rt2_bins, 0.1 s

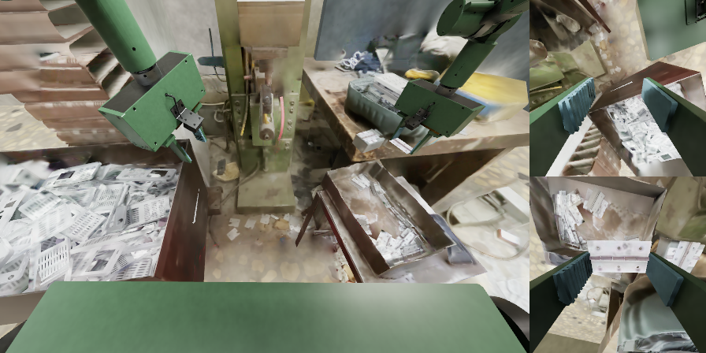R 560 -415 911, 1 0 -100, 90 43 1, 62. L 434 158 1004, 16 -6 -99, -91 37 -17, 55. Base. Head 0 50. Camera 138 0 1259, 64 1 -77, 1 -100 0

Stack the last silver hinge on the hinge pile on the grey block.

0 148 133 129 128 128 125 106 128 128 128 128 128 128 91 128 128 128 128 128
